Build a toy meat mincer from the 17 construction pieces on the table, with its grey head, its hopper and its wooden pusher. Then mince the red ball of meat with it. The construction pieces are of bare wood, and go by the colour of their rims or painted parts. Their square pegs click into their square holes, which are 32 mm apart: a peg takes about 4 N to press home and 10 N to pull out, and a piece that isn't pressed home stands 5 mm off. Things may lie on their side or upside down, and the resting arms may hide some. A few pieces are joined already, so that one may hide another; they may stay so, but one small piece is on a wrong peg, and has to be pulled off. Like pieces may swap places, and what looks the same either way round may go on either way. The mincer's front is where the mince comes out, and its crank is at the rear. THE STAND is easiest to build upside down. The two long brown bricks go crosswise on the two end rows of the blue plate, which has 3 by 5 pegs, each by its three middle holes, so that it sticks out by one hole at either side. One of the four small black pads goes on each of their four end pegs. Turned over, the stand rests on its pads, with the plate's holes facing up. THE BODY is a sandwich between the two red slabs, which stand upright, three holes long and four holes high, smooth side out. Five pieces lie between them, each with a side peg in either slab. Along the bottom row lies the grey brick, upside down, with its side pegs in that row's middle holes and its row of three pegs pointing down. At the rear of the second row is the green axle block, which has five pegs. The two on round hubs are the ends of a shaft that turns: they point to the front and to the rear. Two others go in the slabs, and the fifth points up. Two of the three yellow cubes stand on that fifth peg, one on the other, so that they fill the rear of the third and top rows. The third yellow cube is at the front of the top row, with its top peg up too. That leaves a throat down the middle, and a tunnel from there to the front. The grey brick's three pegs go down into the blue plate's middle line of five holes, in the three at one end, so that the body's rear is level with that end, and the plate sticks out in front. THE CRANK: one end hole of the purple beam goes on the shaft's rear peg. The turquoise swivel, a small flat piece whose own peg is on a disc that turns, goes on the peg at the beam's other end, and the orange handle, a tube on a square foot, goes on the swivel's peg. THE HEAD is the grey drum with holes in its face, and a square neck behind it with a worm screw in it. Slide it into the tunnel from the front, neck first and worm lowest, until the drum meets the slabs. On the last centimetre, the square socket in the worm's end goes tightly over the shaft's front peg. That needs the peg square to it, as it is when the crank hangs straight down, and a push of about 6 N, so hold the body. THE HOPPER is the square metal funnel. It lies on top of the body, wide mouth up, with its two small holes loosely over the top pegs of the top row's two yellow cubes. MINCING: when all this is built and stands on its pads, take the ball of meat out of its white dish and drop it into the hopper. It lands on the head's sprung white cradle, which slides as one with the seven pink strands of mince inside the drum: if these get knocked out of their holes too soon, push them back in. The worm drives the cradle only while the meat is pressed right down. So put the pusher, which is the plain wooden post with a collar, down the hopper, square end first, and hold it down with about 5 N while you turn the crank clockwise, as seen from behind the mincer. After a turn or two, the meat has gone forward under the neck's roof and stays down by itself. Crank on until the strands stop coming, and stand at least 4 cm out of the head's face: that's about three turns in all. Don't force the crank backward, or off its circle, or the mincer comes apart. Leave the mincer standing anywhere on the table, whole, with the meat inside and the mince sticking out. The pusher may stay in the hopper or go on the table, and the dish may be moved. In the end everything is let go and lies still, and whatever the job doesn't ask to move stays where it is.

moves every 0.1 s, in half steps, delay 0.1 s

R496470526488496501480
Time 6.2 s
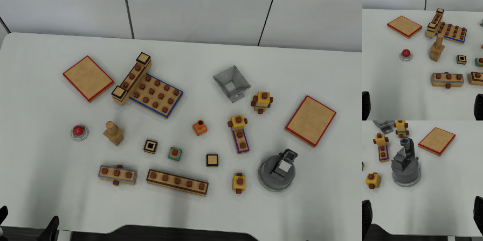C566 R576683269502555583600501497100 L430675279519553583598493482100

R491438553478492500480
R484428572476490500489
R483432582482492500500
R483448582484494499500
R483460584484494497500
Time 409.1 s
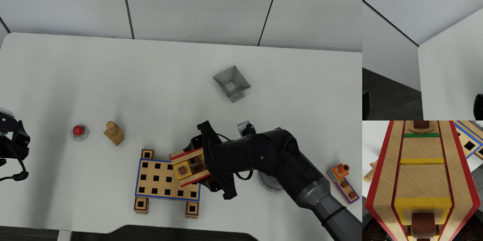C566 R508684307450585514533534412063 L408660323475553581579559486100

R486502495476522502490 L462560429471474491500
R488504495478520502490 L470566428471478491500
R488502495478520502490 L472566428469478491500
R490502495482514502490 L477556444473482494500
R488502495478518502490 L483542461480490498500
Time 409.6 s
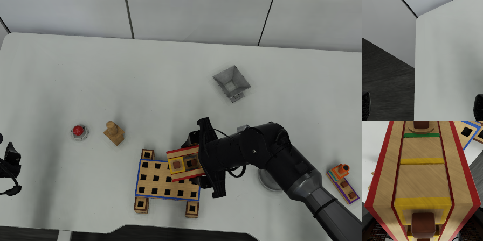C566 R506685308451586512520524405063 L404666313470563572586551492100

R484504495474526502490 L486532473484494501500
R480504496468532501490 L488526479486496503500
R479506494464534501490 L490524481486496503500
R485512493472526500490 L490524481486496503500
R491518491480518500490 L488524481486496503500
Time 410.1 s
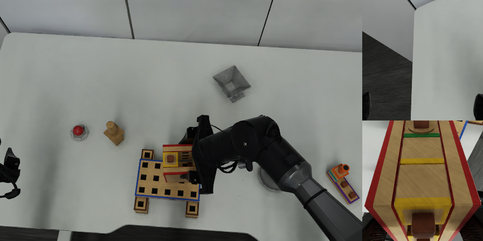C566 R503686309452587508501510400063 L403667311469565570587549492100

R493520491486510499490 L491520485490496503500
R493520491488508501490 L493512491492498503500
R493524493488508501490 L495506494
R493524493488508501490
R493520491488508501490
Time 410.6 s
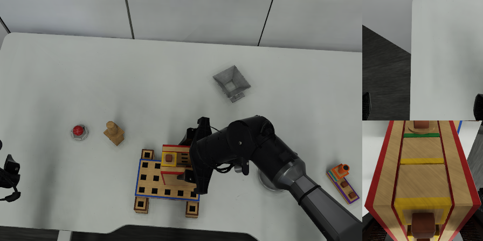C566 R502689309452588506495504400063 L402670309468568565586549491100

R495514490490506501490
R495510490492504501490
R495506490492502501490
R495506488492502501490
R495506488492502501490
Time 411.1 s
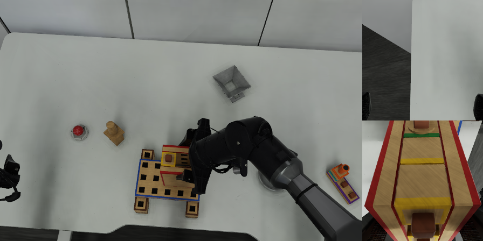C566 R502691309453588506492502400063 L402670309468568565586550491100

R495504488494502501490
R497504490
R499504492
R502502496
hold
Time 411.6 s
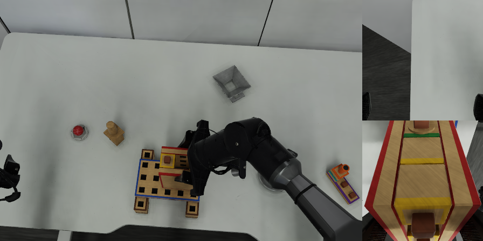C566 R501691308452588504491500400063 L402670309468568565586550491100

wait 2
R499504494
R499508490500500502490
R499506492
hold
R498496502
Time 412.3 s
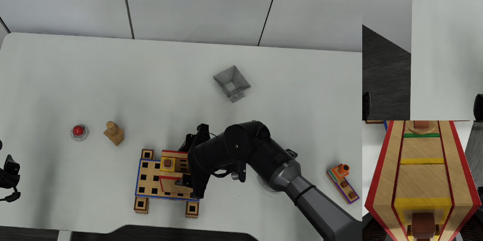C566 R501693307452588503490498400063 L402670309468568565586550491100

R498496502
R500496502
R500496502
hold
R500496502
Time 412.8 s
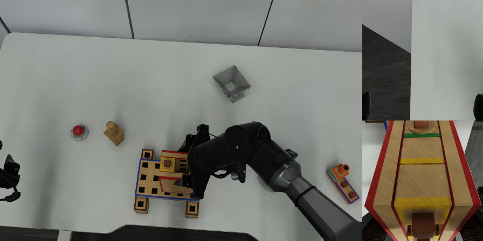C566 R501693306452588503491499400063 L402670309468568565586550491100

hold
hold
hold
hold
hold
hold
R498498502
R498496504
R498498504
R498498504
R498498504
R498498504
R500498504
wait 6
R500508498
R500512498498500498490
R500514498
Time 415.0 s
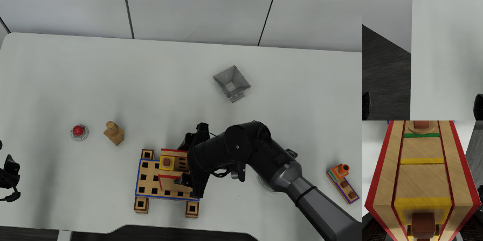C566 R501692307451587504491500400063 L402670309468568565586550491100

R500516500498500496490
R502514500500500498490
R502512498502500500490
R502510498
R502510496
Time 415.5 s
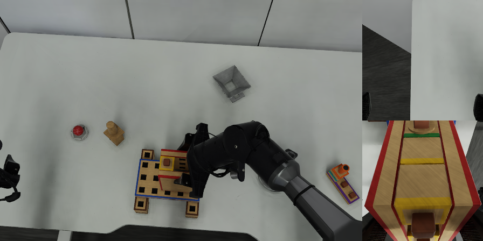C566 R501694307452588504491500400063 L402670309468568565586550491100

R504508498
R504506498
R502504498
hold
hold
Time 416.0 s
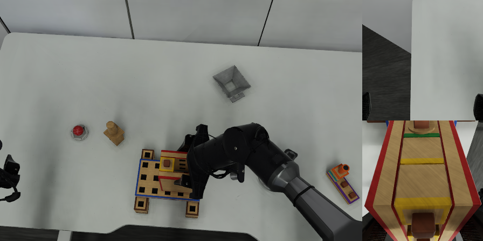C566 R501694307452587504491500400063 L402670309468568565586550491100

hold
R504510496498498498490
R507520493495498494490
R509528491493498493490
R513536489491498491490
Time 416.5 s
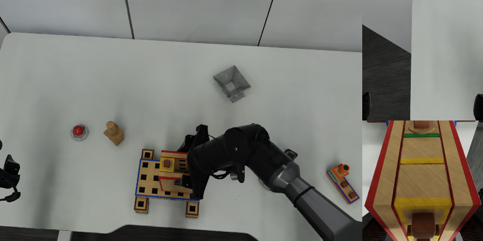C566 R501694307452587505492501400063 L402670309468568565586550491100

R515544487491498489490
R517552484489496487490
R521558482487496485490
R522566480484496483490
R524574478484494481490
R526582476482494479490
R528586475482494478490
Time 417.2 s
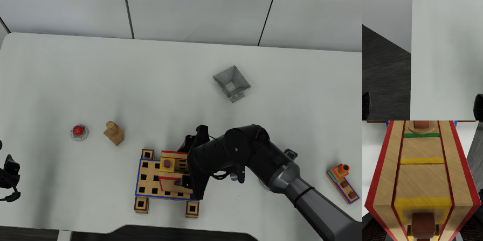C566 R501695307452587505491501400063 L402670309468568565586550491100

R530588475480494478490
R532590473480494476490
R532590473480492476490
R534594471480492476490
R536596471478492474490
R535596469480492474490
R535592469480492474490
R536592471480492474490
R536592471480492474490
R536592471480492474490
R536592471480492474490
R536592471480492474490
R536592471480492474490
R536592471480492474490
R528574477484494479490
R521554482487496485490
R515538487491498491490
R507526493493498495490
R502512496496500498490
R496498498500500502490
R496500498498500500521
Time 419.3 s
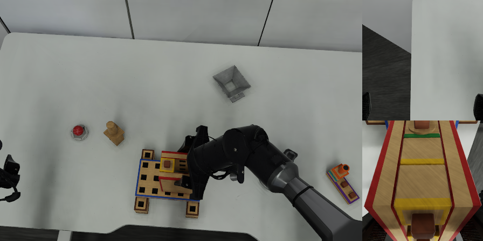C566 R501696307452588505491501400063 L402670309468568565586550491100

R498504498498500500521
R500504498498500500518
R500504498
R500504498
R500504498
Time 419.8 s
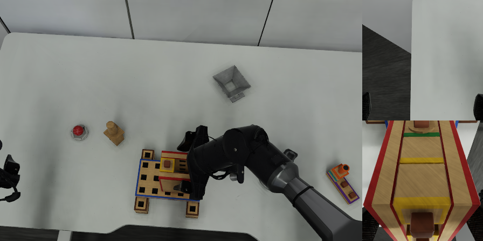C566 R501696307452587505491501400083 L402670309468568565586550491100

R500504498
R518486496
R536466497
R563442512502502502500
R581428529504504504500
R584444545507506505500
R577466551507506507500
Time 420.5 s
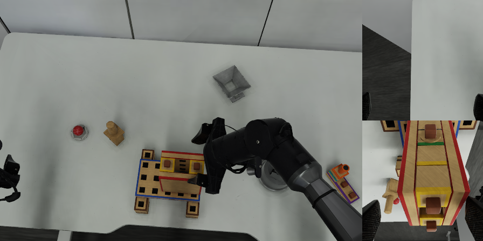C566 R512686311450586507488502401083 L402670309468568565586550491100

R573482556507508509500
R548490538505504506500
R549498532505504506500
R557506533503506506500
R572512538501510508500
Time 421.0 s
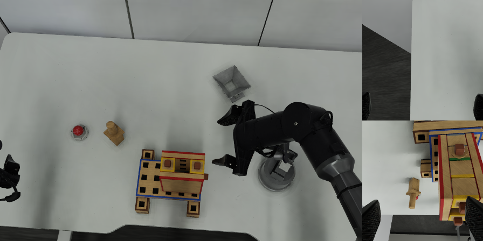C566 R523684320447583515483506402083 L402670309468568565586550491100

R554514523498506504500
R556522517496506504475
R564526516497508506475
R576530519497510508486
R555524513497506506500
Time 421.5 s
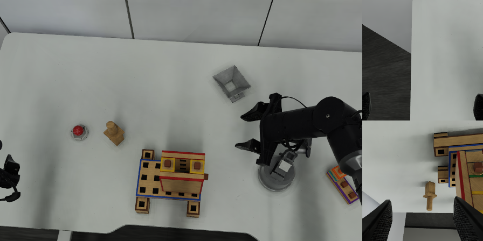C566 R537686326444580521475508404059 L402670309468568565586550491100

R555526507499506506500
R565528504499508506500
R579532505499512508500
R556524503497508506500
R556524499499510508500
